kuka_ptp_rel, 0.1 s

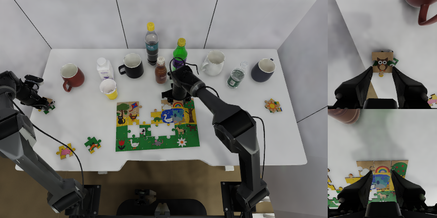R joints 31 126 -103 -2 70 30, 387 -80 37, 2 0 -100, 5 -100 0, 48. L joints 31 122 -97 -1 67 49, 374 530 29, 1 0 -100, -30 -95 0, 49. Camera 0 -8 850, 39 -1 -92, -1 -100 0

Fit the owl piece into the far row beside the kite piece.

R: PTP_REL {A1 0.05, A2 -0.06, A3 0.12, A4 -0.02, A5 -0.59, A6 0.42}
R: GRIP(47.8)
L: GRIP(42.6)
